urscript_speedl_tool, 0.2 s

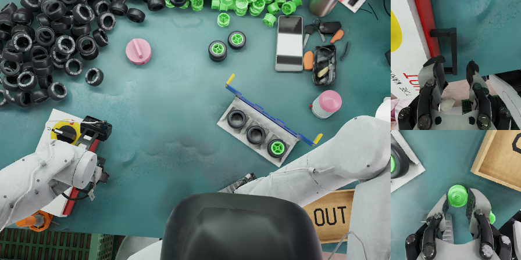R 209 1267 53, 31 94 15, 43 0 -90, 31. L -251 1211 100, 2 100 1, 94 -2 -34, 33. Camera 1299, 0 99 17, 100 0 0

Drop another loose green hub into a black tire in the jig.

speedl(in_tool([0.041, -0.032, -0.140, 0.18, -0.21, 0.02]), a=5) # right
rq_move(255) # right
speedl(in_tool([0.075, 0.066, -0.080, -0.41, 0.36, 0.11]), a=5) # left
rq_move(182) # left
